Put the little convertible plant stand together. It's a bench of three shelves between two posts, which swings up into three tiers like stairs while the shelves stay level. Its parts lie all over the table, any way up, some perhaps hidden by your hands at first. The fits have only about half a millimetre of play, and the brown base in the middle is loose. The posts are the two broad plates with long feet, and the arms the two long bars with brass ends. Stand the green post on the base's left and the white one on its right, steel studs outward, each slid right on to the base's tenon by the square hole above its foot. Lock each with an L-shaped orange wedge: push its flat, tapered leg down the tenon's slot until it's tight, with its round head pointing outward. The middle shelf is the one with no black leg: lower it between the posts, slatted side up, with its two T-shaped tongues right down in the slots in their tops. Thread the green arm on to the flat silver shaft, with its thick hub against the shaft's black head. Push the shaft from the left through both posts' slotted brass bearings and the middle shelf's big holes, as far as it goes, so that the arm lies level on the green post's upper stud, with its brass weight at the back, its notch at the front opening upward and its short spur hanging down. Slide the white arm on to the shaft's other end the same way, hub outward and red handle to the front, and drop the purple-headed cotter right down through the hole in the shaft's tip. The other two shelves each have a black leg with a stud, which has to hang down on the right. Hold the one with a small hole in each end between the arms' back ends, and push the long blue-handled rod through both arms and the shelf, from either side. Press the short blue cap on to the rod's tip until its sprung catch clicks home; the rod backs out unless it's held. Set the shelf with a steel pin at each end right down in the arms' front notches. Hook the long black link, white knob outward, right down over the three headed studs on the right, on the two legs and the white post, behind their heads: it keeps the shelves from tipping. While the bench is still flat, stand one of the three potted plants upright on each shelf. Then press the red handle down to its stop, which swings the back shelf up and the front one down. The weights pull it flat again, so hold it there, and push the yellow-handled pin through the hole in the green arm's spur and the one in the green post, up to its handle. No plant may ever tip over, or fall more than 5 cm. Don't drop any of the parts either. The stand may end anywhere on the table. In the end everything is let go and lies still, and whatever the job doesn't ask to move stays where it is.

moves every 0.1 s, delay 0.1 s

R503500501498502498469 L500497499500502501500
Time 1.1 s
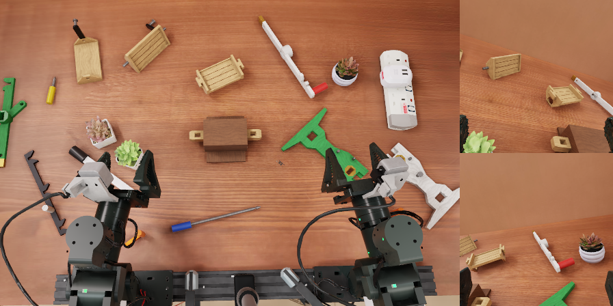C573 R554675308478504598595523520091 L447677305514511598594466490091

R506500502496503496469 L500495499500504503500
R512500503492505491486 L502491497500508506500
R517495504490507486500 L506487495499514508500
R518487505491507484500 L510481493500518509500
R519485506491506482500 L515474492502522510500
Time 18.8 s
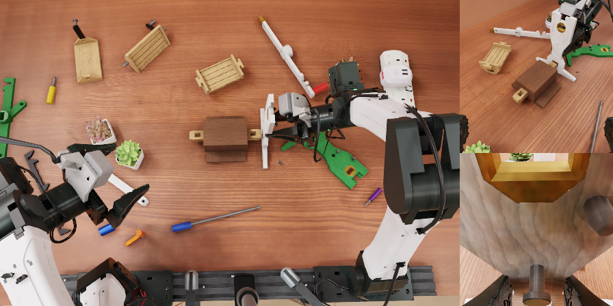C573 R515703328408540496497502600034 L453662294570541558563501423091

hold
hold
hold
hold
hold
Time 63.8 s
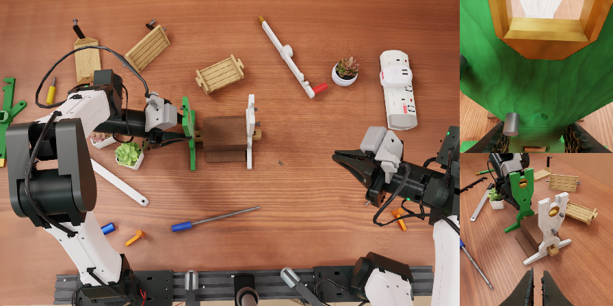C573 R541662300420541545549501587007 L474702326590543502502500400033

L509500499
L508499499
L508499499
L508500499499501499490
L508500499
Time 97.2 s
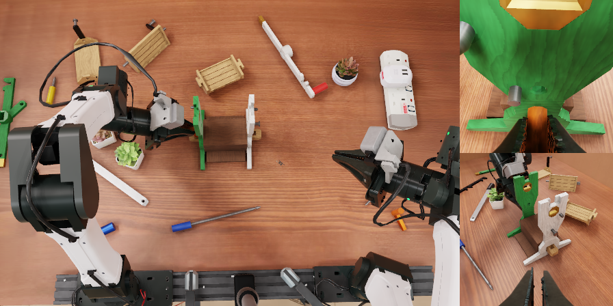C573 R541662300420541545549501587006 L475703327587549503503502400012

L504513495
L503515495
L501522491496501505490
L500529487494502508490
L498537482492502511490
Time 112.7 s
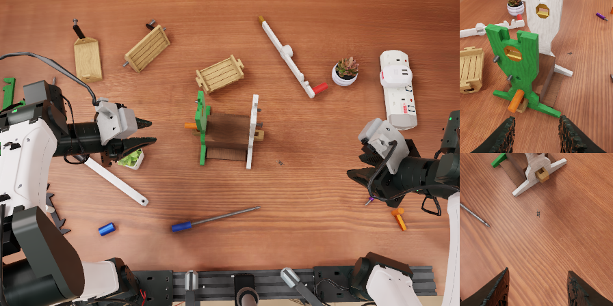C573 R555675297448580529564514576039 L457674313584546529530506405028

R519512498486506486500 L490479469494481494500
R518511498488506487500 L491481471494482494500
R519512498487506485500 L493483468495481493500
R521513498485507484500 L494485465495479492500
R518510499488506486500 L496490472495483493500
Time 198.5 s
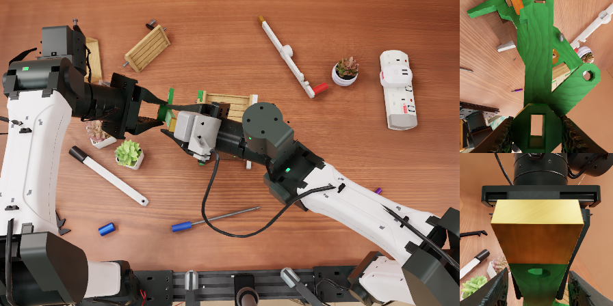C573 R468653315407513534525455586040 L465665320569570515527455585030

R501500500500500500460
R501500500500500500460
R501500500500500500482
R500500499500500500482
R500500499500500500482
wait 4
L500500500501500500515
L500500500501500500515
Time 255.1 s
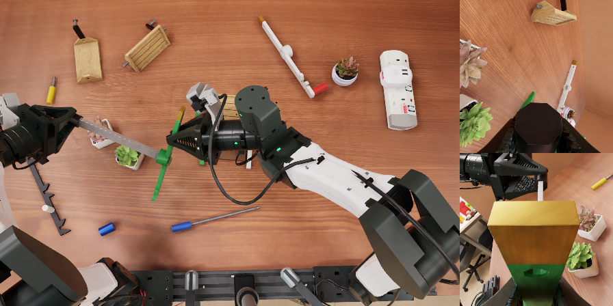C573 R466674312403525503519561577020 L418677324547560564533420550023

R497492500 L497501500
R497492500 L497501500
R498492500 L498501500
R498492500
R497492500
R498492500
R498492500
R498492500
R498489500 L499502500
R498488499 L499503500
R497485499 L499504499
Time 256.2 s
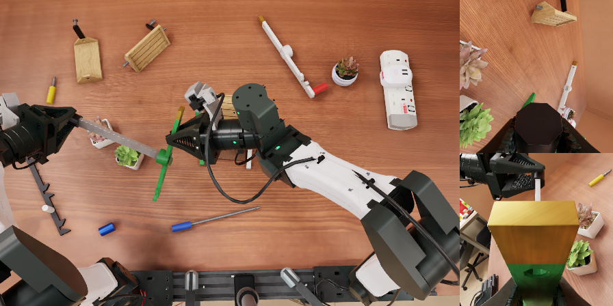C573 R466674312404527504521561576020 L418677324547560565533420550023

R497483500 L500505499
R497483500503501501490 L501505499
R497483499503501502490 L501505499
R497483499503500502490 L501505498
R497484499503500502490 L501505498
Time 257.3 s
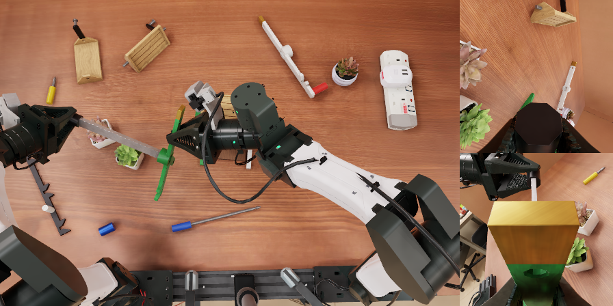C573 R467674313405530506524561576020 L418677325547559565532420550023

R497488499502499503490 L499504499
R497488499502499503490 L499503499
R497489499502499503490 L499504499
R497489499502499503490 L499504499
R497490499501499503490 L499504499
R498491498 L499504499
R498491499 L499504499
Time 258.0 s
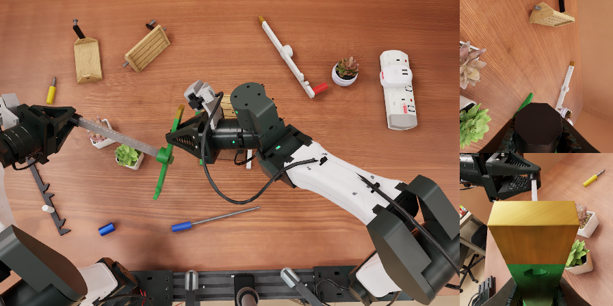C573 R466673313405529507524560576020 L418677325548559565531419550023

R498492499 L499504499
R499492498 L499504499
R499493498 L499504499
R499495500501499501490 L499503499
R499498501 L499502499499500501490
R499501502500500500490 L500501500
R499504503500501499490 L500500500500500500490
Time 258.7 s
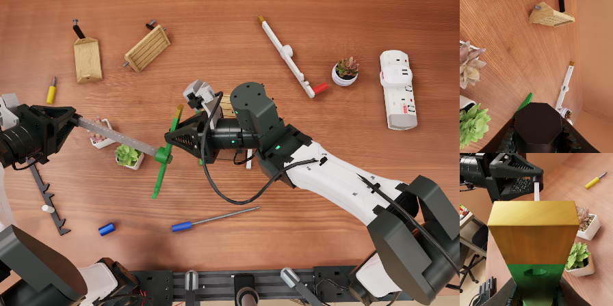C573 R465671313404527506522559578020 L419677324549558565529419550023

R501508504 L498500501
R502510503 L497500501
R502510503 L497500501
R502510503 L497500501
R502510503 L497500501
R502510503 L497500501
R502510503 L497500501
R502509503 L497500501
R501509503 L497500501
R501509503 L497500501
R501508503 L497500501
R501508503 L498500501
R502508503 L498500501
R502506502
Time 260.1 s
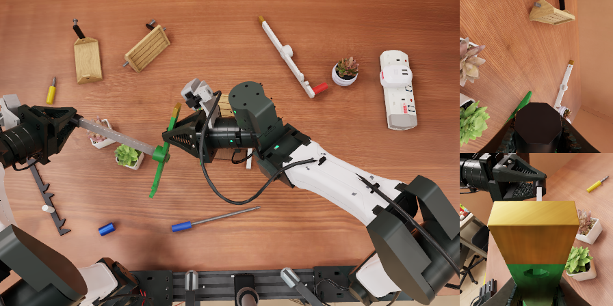C573 R465672313404528507522559577020 L418678324548559565530419551024

R502505502
R502504502
R502503502
R502502502 L501498501
R501502502 L501498501
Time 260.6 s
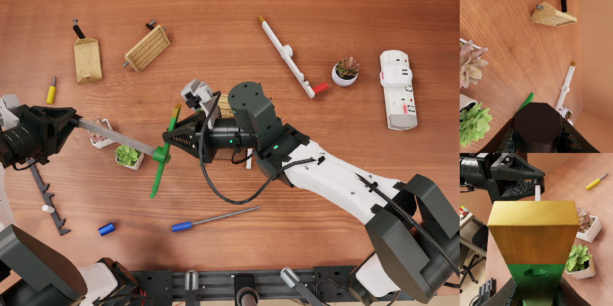C573 R465672313404528507523560577020 L418678324548559565531420551024

R501502501 L501498501
R501502501 L501498501
R501502501 L501498500
R501502501 L501498501
R501502501 L501498500
R501502501 L501498500
R501502501 L501498500
L501498501
R498501501 L500499500
R496500502
R494499503
R492498505 L500500500
R493496504
R494496503
R495496502
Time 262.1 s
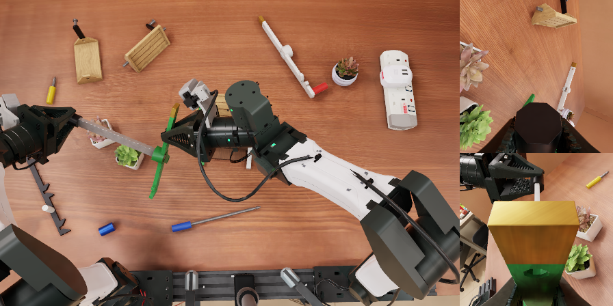C573 R464673313404529505522560577020 L418678325547560565532420551024

R495496502
R495496502
R495496502
R496495502
R497495502 L502499500
R497496502 L503499500
R498496502 L503499500
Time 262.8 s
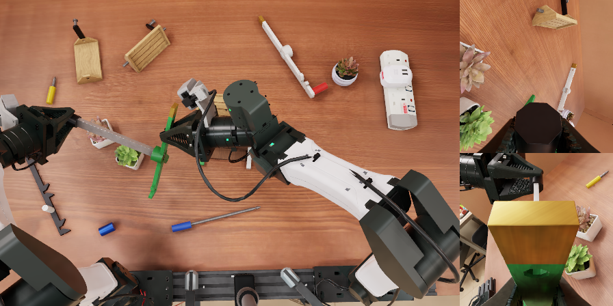C573 R463673313405529505523560577020 L417678324547560565531420551024

R498496502 L503499500
R498496502501501501518 L503499500
R498496502501501501518 L503499500
R499496501501501501514 L503499500
R502502498
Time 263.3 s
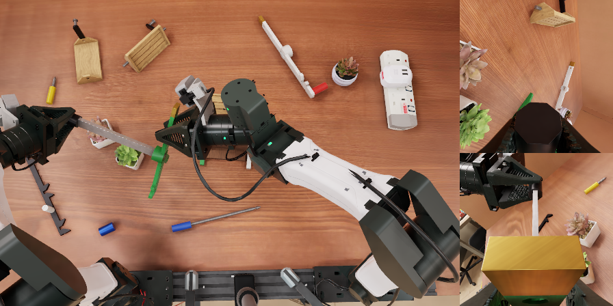C573 R462671315404528508524559577036 L418677324549558565530419550024

R502504497
R502504496 L499502500
R506510496497498499500 L497502500499499502490
R510517495495498497500 L496503500
R519515494495498497500 L496503500
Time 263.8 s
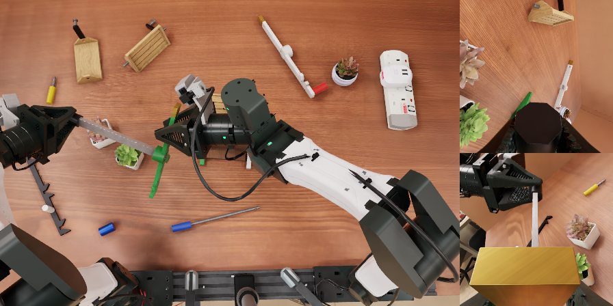C573 R462671314404528508524559577036 L418677325549558565530419550024

R527511494496499497500 L496503500
R538501494497499498500 L496503500
R545488493 L496502500
R544484495 L496501500
R539487484503498500500 L499501502497500502490
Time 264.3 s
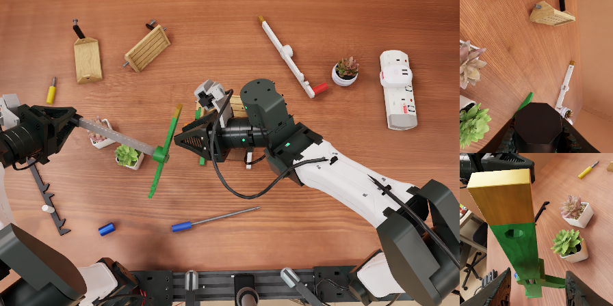C573 R476672313406532507527563573037 L418678324548559565531419550024

R535491471502497498500 L502500504494501503490
R530494469502497498500 L503498505493501503490
R523495466503497497500 L506495505491502503490
R518502461502497494500 L507494503489501503490
R515507459501497493500 L508494503488501503490
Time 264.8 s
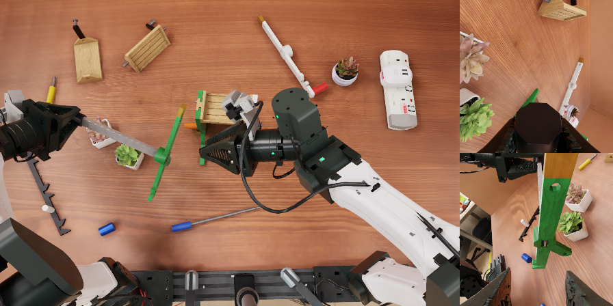C573 R485670302407537505529563572037 L421678325550566556534426557024

R498497467502497490500 L509493502485501504490
R485489476502497487500 L511493501482501505490
R474480491504498486500 L512493501481501506490
R469474504507498487500 L511493500480501507490
R487484516506500489500 L506495500484500506490
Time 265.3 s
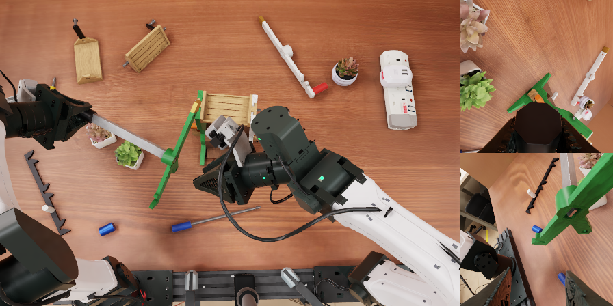C573 R479666291415553498535559573037 L428674325550579536540442571024

R505491523505500491500 L501497500489499506490
R515493524505500494500 L499499499493499505490
R514491523505499497500 L500499499495499504490
R513492517504498499500 L500498498497499502490
R512493512503497500500 L499497498498498501490
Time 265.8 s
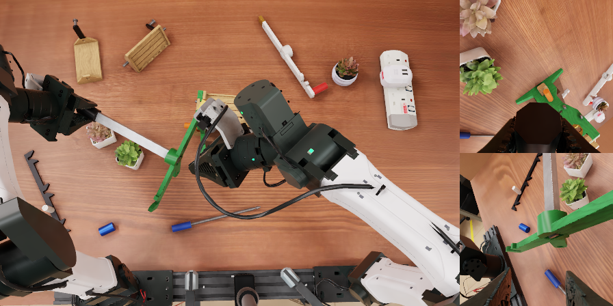C573 R482665298421562500542553573037 L429674325547584528543451576024

R510493509502497501500 L499496497
R508493507502497502500 L498496497
R508494506502497502500 L498495497500498501490
R505492501502497502500 L498495497
R502490498503497502500 L499495497
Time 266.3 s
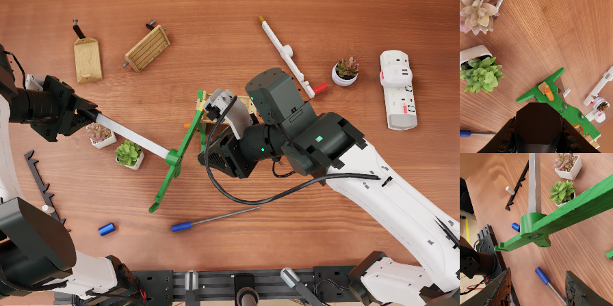C573 R485664300422562500542552574037 L429674324547584527542451576024

R501489497503497502500 L499495497
R502489498502497502500 L499495497
R502489499502498502500 L499495497
R502490499502498502500 L499495498
R502491499502498502500 L500495498
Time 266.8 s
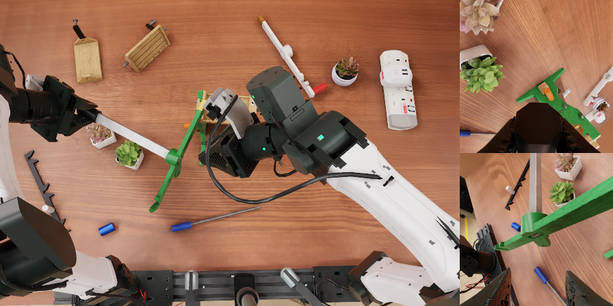C573 R485664300422562500541551575037 L429674324546584527542452577024

R502491499502498502500 L500496498
R502491499502498502500 L500497499
R501492498501498502500
R501494498
R501495499
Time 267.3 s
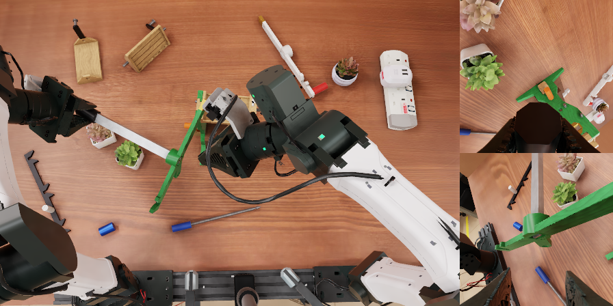C573 R485662300421562499539551576037 L429673324546584528542452577024

R501497500
R501497500
R501498500
hold
hold
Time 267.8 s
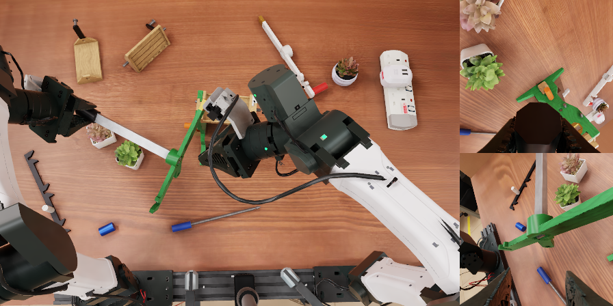C573 R485661300421561499538551577037 L429673324546584528542452577024

hold
hold
R500501500500501500495
R500501500500501500495
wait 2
R500502501
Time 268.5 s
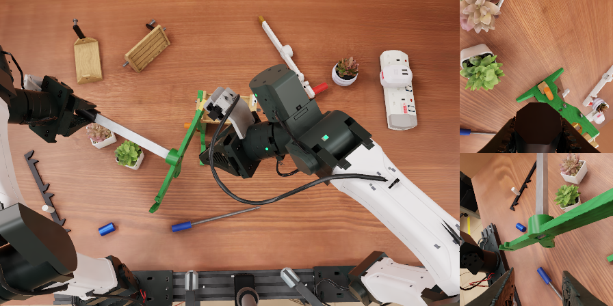C573 R485661300421561499538551577032 L429673324546584528542452577024

R500502501
R500507498499500499500
R500511496498500498500
R496518494497500497500
R492525493497501497500
R484531492496501498500
R481534490495501497500
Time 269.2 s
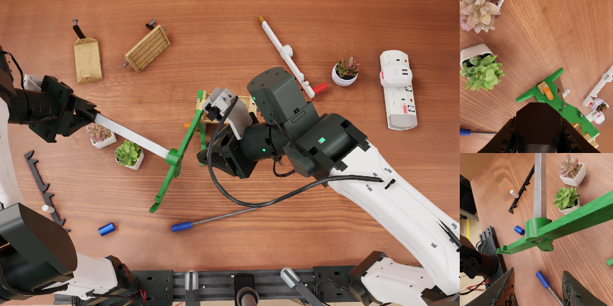C573 R482663299419559501537551578032 L429672324546584528542452577024

R481534492494501496500
R486534494494501495500
R488533495494502495500
R490531495494501495500
R490529494495501495500
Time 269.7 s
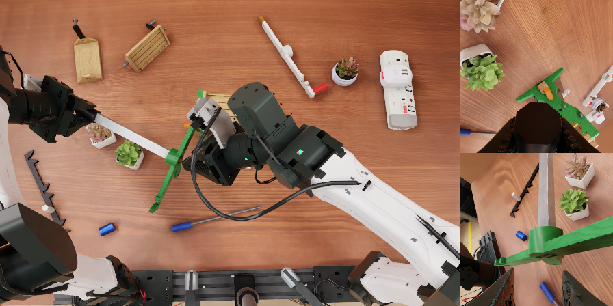C573 R476668298418558501538552576032 L429672324546584528542452577024

R493528495495501495500
R496519498496500496500
R497511502497500497500
R498510502498500497500
R498509502
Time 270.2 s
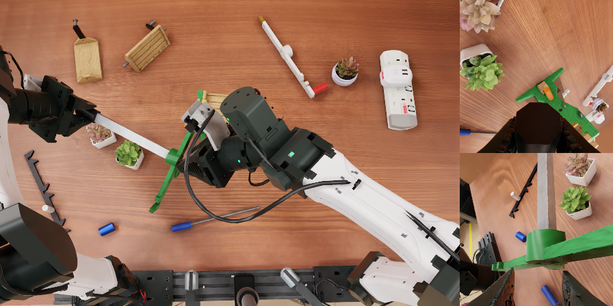C573 R475670298419558500539553575032 L429672324546584528542452577024

R498508501
R498508501
R498508501
R498507502
R498504501
hold
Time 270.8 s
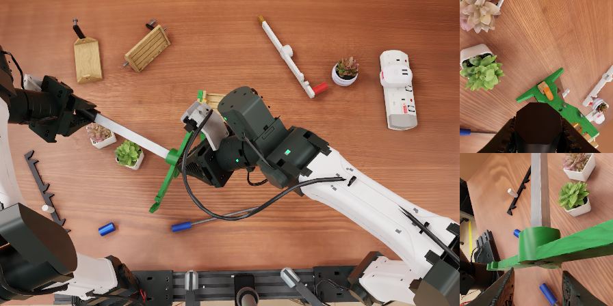C573 R474672299420560499540554574032 L429672324546584528542452577024

hold
hold
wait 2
R500500499500500500490
R500500500500500500490
R498502499501500501495
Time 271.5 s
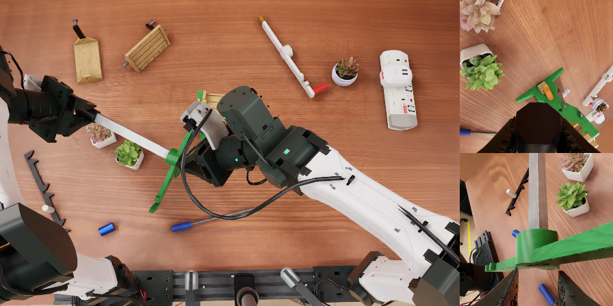C573 R474672299420560500540553574023 L429672324546584528542452577024

R495503499502500502500
R494504500
R496507500
R493508502
R489507505
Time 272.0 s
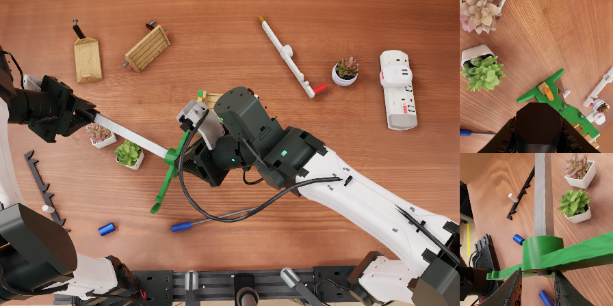C573 R472672299419559501539553576022 L428673324545585528542452577024

R483503510
R478498513
R473496516 L502500500
R470495517
R468495519
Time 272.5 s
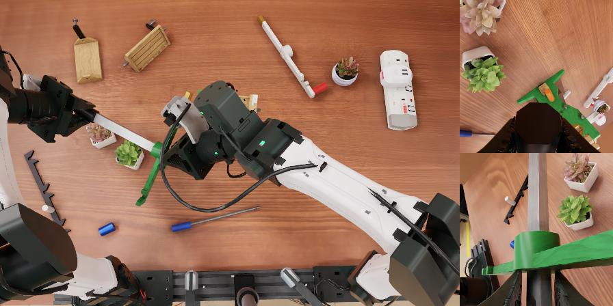C573 R462674304420560500539553575022 L428672324545585529542452577024

R467495519
R467496519
R468498519
R469498518
R472499516
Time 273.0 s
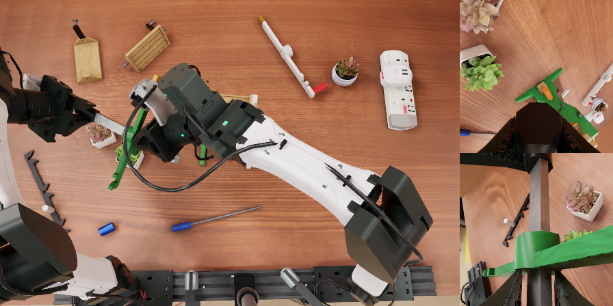C573 R448673312419559500539553576022 L428672324546584529542451576024

R480499511
R484500510
R486500509
R486500509
R490502507
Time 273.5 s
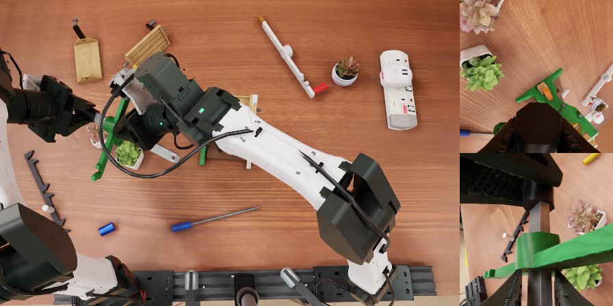C573 R442672316419559500539552576022 L428672324545584529542451577024

R491502506
R491502505
R491502506
R491503505
R492503505
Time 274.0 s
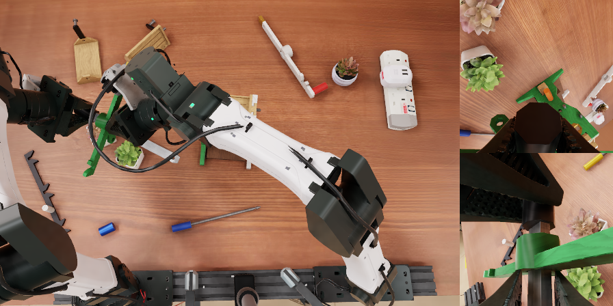C573 R439672317419559500539552576022 L428672324545584529542451577024

R493503505
R495503503
R497503502
R498504502
R498504502
